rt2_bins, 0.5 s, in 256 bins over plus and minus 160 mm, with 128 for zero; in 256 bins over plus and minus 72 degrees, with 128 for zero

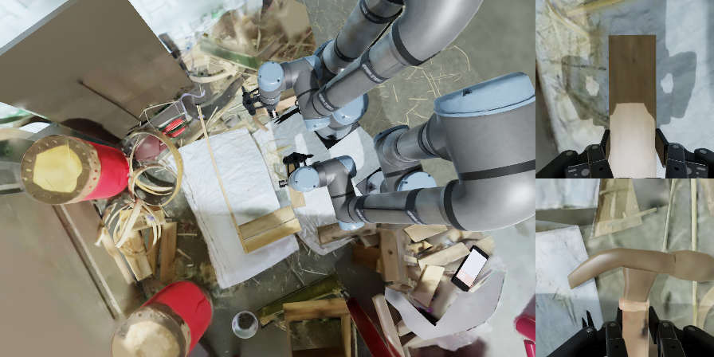R 167 -372 25, 0 -1 -100, -26 -96 1, 32. L 262 -67 12, 0 0 -100, -90 44 0, 53. Camera 367 -110 1024, -2 -3 -100, -80 60 0

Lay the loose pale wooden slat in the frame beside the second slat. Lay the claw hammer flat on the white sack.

0 131 127 137 128 128 142 255 122 130 148 128 128 128 215
